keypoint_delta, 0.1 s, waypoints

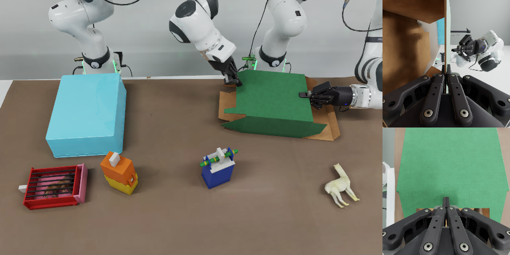R 187 744 745, 58 81 -6, -11 1 -99, 1. L 423 766 709, -100 7 7, -7 -100 0, 5. Camera 889, 2 81 59, 100 -2 0

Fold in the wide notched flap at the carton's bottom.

R505522500500499493501499502 L495500504501514499502505499
